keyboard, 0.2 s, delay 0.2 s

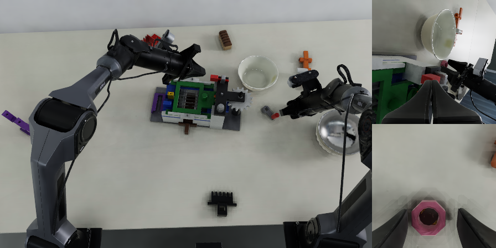R 327 810 402, -9 94 32, 96 0 29, 51. L 25 685 459, 81 57 11, 57 -82 9, 0. Camera 830, -2 92 40, 100 2 0

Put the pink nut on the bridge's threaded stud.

-
